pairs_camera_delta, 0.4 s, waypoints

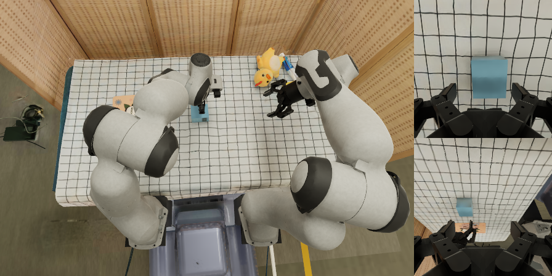R 244 -133 1005, -65 30 70, 9 94 -32, 85. L -29 -161 1166, -2 34 94, 8 94 -33, 85. Camera 1170, 1 -32 -95

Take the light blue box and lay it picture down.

R: position x=+0 y=+0 z=+0 grip=+1 | L: position x=+10 y=-8 z=-32 rotation rx=+1.3 ry=+0.3 rz=-1.0 grip=+1
